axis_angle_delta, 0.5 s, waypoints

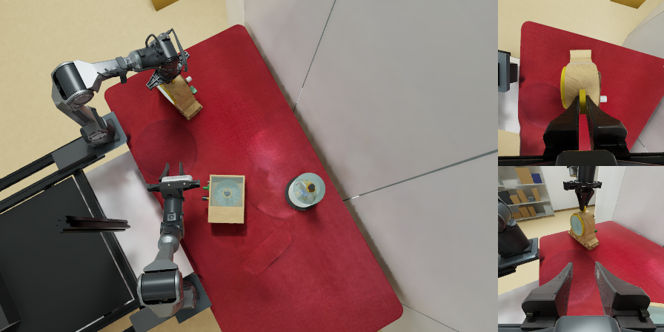R 166 68 157, 37 85 -38, 92 -40 1, 36. L 288 337 175, -7 15 -99, 96 27 -3, 9. Camera 283 -223 1397, 8 14 -99, 88 -48 0

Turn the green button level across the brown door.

right position: 0.0 0.0 0.0; gripper: 3.7
left position: -0.3 0.3 -0.5; rotation: 0.04 -0.52 0.85 2.9; gripper: 0.0
